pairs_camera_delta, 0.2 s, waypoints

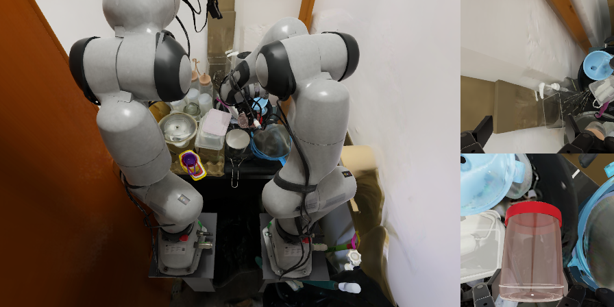R 75 -165 1165, 5 58 81, 59 64 -49, 73. L -41 -563 910, 31 6 95, 7 99 -9, 89. Camera 959, -2 -60 -80

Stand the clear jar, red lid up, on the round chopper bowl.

R: position x=-5 y=-8 z=-33 rotation rx=-0.6 ry=-0.2 rz=+0.2 grip=-41 | L: position x=-9 y=+33 z=+24 rotation rx=-14.0 ry=+4.1 rz=-3.7 grip=+1
